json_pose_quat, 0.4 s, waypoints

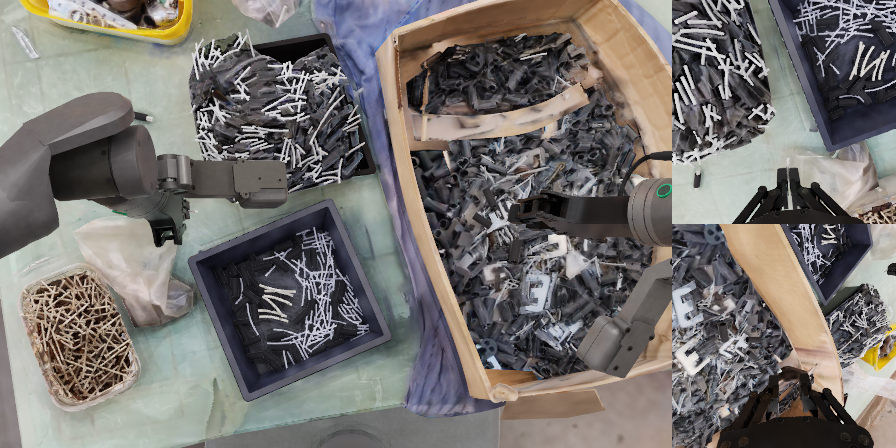R 311 -151 179, 10 57 -82, 14 81 58, 19. L 319 202 88, 2 -10 -100, -99 -11 -1, 2. Camera 163 29 1059, 15 1 -99, 4 -100 0
{"right": {"position": [0.311, -0.151, 0.179], "rotation": [0.028, 0.085, 0.950, 0.300], "gripper": 0.019}, "left": {"position": [0.319, 0.202, 0.088], "rotation": [0.030, 0.745, -0.665, 0.038], "gripper": 0.002}}

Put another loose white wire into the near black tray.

{"right": {"gripper": 0.020}, "left": {"position": [0.266, 0.124, 0.085], "rotation": [0.068, 0.617, -0.782, 0.054], "gripper": 0.000}}
